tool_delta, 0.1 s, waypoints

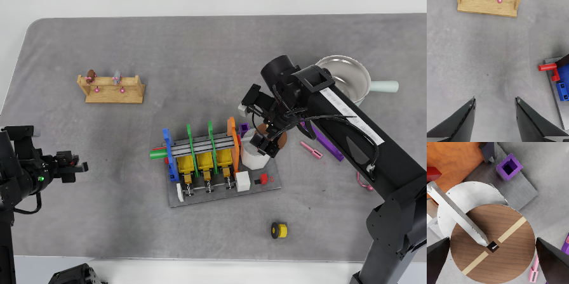R 114 730 349, -15 98 9, 55 0 84, 78. L -325 652 259, 10 80 59, 99 -12 0, 33. Camera 866, -3 91 41, 100 3 0

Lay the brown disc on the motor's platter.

R512489503499499501459 L500500500500500500501
